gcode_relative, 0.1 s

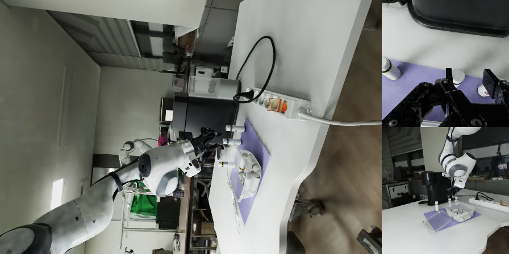R 759 -57 108, 63 5 -78, 14 -99 5, 45. Camera 26 -475 310, 89 45 -10, -6 -11 -99

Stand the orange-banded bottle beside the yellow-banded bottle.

G91 G1 X-2.1 Y0.4 Z0.5 A-2.1 B1.9 C1.5 S31.7
